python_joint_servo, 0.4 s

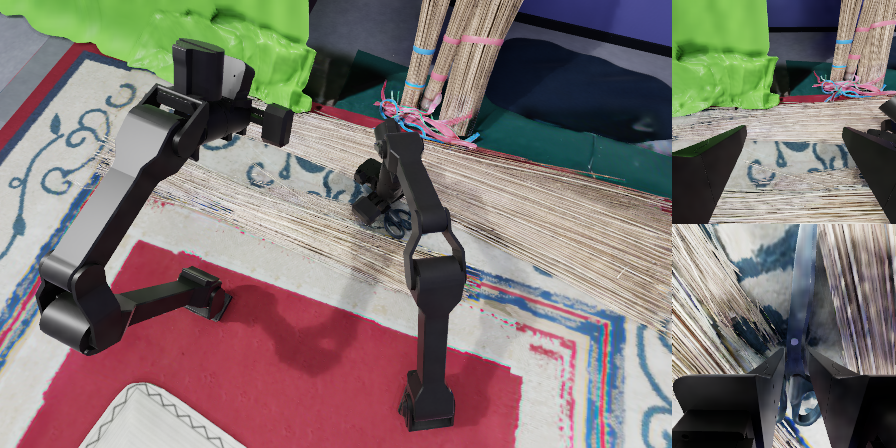R joints 31 137 116 -71 0 -37, 389 -20 31, -4 -2 -100, 92 -39 -3, 17. L joints 1 69 74 -44 0 -1, 353 253 303, 78 0 -62, 2 -100 2, 86. Camera 28 -47 795, 32 14 -93, 41 -91 0
right.servo_j([0.541, 2.392, 2.021, -1.242, -0.002, -0.638])
right.gripper.move(0.017)
left.servo_j([0.010, 1.212, 1.298, -0.761, 0.006, -0.018])
left.gripper.move(0.086)

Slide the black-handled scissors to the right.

right.servo_j([0.499, 2.349, 1.952, -1.216, 0.001, -0.723])
right.gripper.move(0.000)
